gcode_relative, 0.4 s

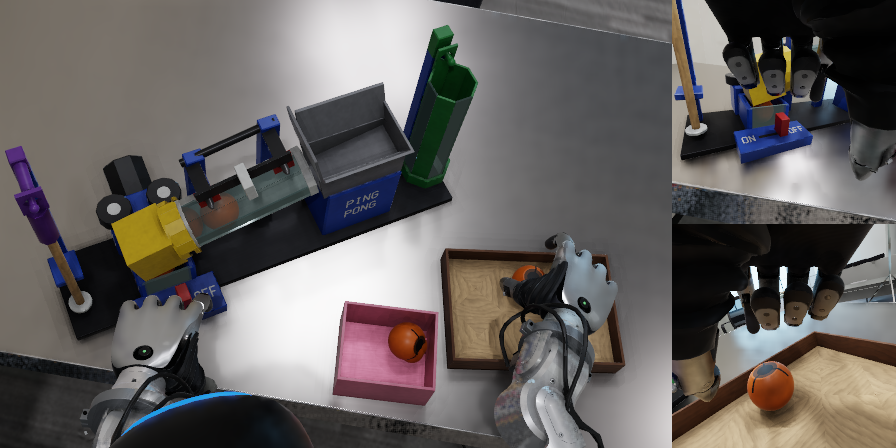R 249 -380 66, 68 20 -70, -38 92 -11, 54, tips 5 -68 140, 6 -142 137, 15 -88 86, 26 -93 78, 38 -100 70. L 269 -23 79, -4 -42 -91, 96 -25 7, 64, tips -2 65 132, -2 151 131, 11 95 81, 26 99 78, 41 103 69. Camera 2 12 865, 40 -24 -89, -34 -94 9

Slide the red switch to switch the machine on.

T1 G91 G1 X0.9 Y0.4 Z0.4 A0.1 B-0.3 C0.1 S53.7
T2 G91 G1 X0.0 Y0.0 Z0.0 A0.0 B0.0 C0.0 S66.1
